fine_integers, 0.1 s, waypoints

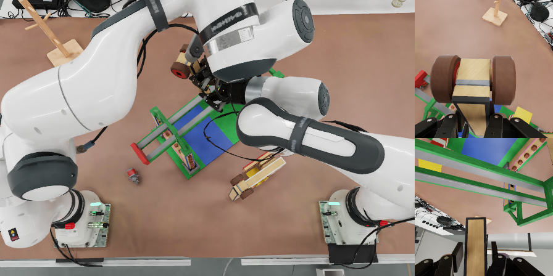R 321 22 379, 41 70 -58, -90 42 -12, 43. L 324 48 456, 32 51 -80, 92 -38 12, 32. Camera -87 15 1036, 35 1 -94, -1 -100 -1
32109,2204,37873,-12628,18472,4996,4321,32445,4844,45558,-22720,-15797,-8415,3210

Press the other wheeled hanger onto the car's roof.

32194,2320,37788,-12676,18556,5068,4376,32432,4841,45514,-22718,-15776,-8466,46
